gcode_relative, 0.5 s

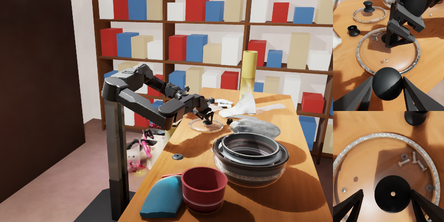R 608 74 49, 26 39 -89, 83 -56 0, 74. L 478 153 89, 75 -42 -50, -49 -87 0, 46. Base. Camera 949 -1690 758, -31 89 -34, 95 33 0

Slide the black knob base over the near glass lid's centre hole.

T1 G91 G1 X-0.5 Y1.1 Z0.9 A1.9 B1.3 C0.9 S74.4
T2 G91 G1 X0.0 Y0.0 Z0.0 A0.0 B0.0 C0.0 S39.0
